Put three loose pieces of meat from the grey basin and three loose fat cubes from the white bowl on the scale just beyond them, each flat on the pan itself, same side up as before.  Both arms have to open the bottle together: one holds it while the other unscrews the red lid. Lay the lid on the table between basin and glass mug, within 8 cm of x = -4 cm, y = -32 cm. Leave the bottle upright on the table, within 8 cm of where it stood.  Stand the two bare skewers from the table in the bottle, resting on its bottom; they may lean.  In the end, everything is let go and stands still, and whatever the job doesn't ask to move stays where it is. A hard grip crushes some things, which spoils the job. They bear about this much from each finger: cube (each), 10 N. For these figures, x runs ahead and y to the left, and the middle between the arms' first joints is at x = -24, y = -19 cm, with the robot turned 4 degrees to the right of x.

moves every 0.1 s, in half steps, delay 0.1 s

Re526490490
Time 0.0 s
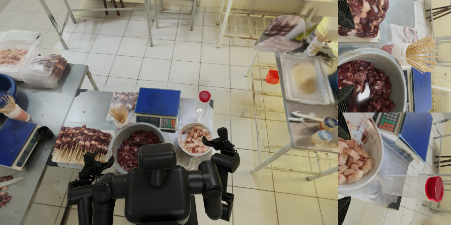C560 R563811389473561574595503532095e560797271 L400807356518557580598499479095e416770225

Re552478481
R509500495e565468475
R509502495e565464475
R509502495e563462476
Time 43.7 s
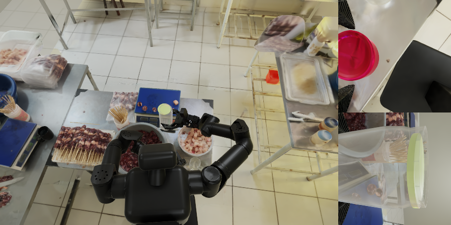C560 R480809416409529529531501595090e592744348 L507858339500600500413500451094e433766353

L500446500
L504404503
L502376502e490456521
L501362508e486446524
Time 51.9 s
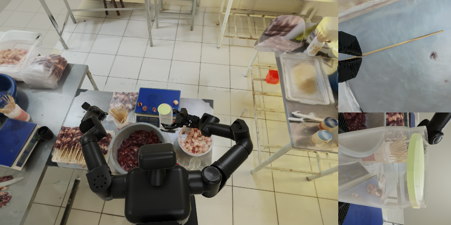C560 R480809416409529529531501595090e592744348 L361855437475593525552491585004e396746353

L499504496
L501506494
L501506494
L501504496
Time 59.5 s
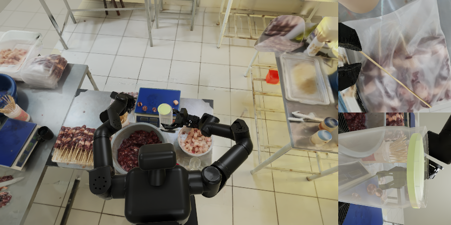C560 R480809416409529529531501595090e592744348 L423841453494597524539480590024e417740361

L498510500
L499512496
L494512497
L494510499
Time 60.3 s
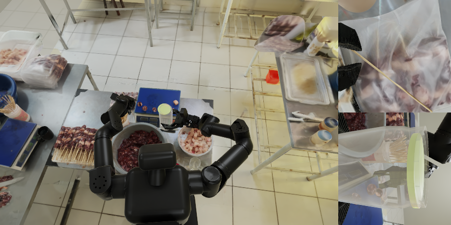C560 R480809416409529529531501595090e592744348 L422845453493597525539479590024e418743361

L500510498e495518495
L498510498e493516495
L507510495
L501510496
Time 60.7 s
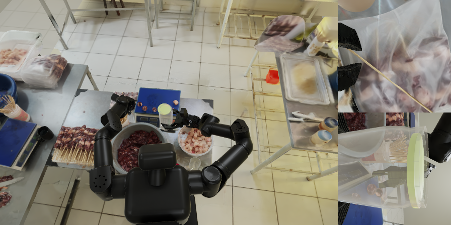C560 R480809416409529529531501595090e592744348 L423847453493596525540479589024e418745360

L499514496
L499514494498500500475
L500514490498500502475
L498514487498500502483
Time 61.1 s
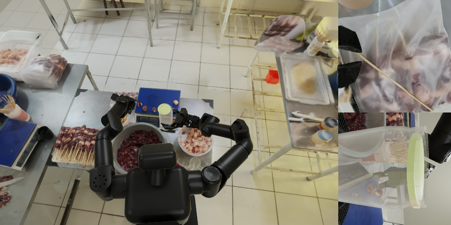C560 R480809416409529529531501595090e592744348 L423846454494596526539478589009e419746360

L500514488
L496514489
L493514491
L498512489
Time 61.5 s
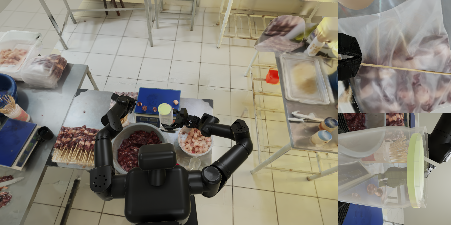C560 R480809416409529529531501595090e592744348 L423847454493596526539478589000e418746360

L498512489
L500512490
L497512491
L497510491
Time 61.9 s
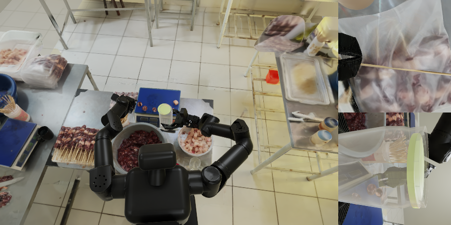C560 R480809416409529529531501595090e592744348 L423847454493596526539478589000e418746360

L497510491
L497510491
L497510493
L497510493
L499510492
L501510492
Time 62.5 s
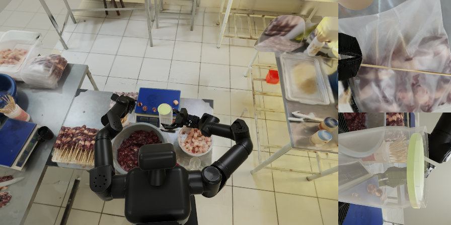C560 R480809416409529529531501595090e592744348 L423847454493596526539478589000e418746360

L499510492
L499510492
L500478498
L500446502
L499394518505482495517
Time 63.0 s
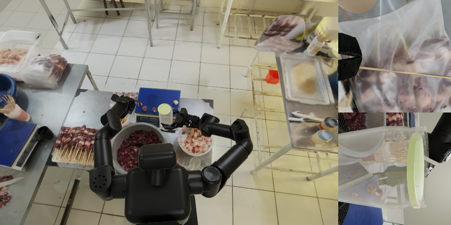C560 R480809416409529529531501595090e592744348 L423846452493597524540481590000e416743360

L500352535514462490517
L511360532520436481514
L516384525523416472506
L517420517522410469500e494478497
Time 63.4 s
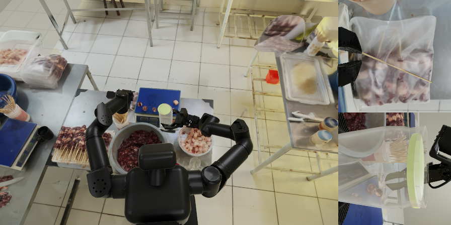C560 R480809416409529529531501595090e592744348 L421825455492595529502471596015e410728360

L516440515520410467500
L523464508517408462500
L515470509517408462500
L517478509515408460500
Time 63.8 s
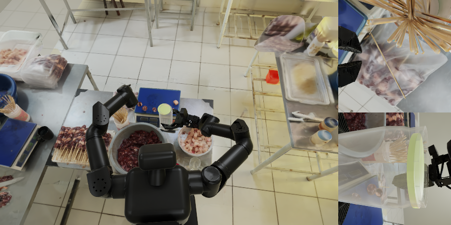C560 R480809416409529529531501595090e592744348 L422816456490593536437466570015e412728361

L513484506513406458500
L513490504513406458500
L512494502512404453500
L506498503511396451500
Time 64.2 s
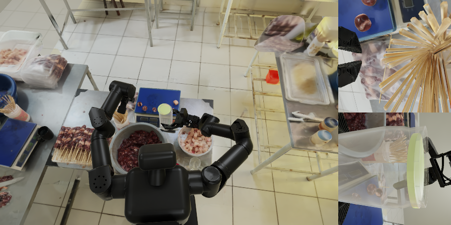C560 R480809416409529529531501595090e592744348 L424815457489591540403481517015e415736361

L497500504509386449500e450594471
L496508501503380446500e465600468
L494516499499384445500e487592469
L499526504502398452500
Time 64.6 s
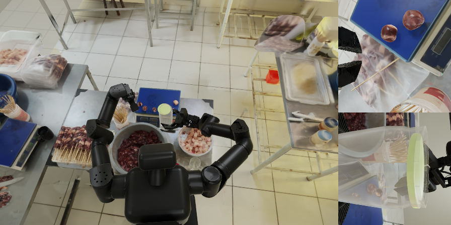C560 R480809416409529529531501595090e592744348 L424815459489592538416512447015e409750357

L508524512505406458500
L512524512504422464500
L508520512505436472500
L503508509503464484500
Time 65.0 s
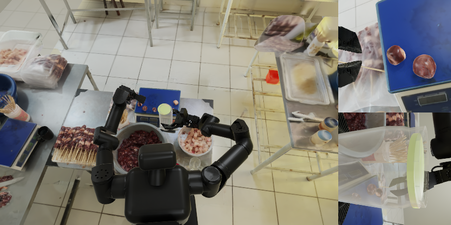C560 R480809416409529529531501595090e592744348 L424821461491594534470530409015e414761354

L506498503501492494500
L499490506
L497490506
L497490506
L499490506
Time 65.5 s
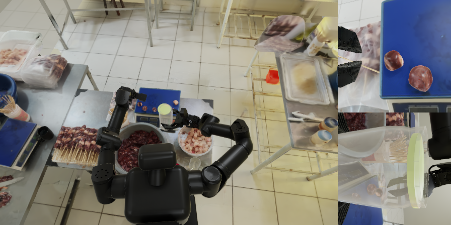C560 R480809416409529529531501595090e592744348 L424823461492594534479531407015e417762354

L499492504
L500496502
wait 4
Le477482504
Le456462509
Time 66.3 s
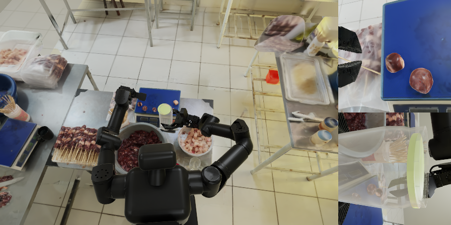C560 R480809416409529529531501595090e592744348 L425822461494594534481532407015e416761354

L484496501501500508500e453446512
L484498501501500508500e461436514
L466494506503496509500e463424514
L449486511505490507500e465408516
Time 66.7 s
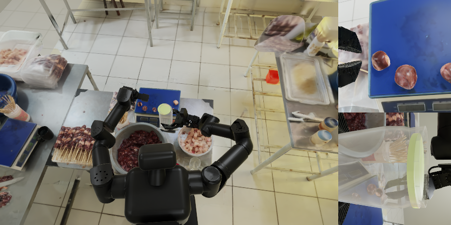C560 R480809416409529529531501595090e592744348 L431823460497595532476531408015e411754356

L439486510505488507500e471398517
L432490508505486507500e481390517
L420492506503484509500e495384517
L408492506503480509500e509380518
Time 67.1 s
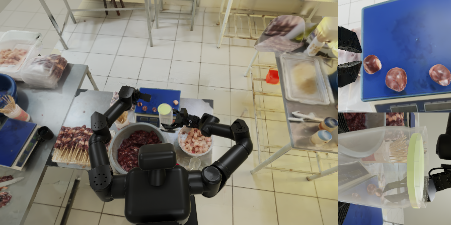C560 R480809416409529529531501595090e592744348 L436822460499594533473532409015e410744359

L401490509504478511500e526378517
L388486513504476511500e542378515
L377480517506474511500e549386513
L366472523510472512500e537404509
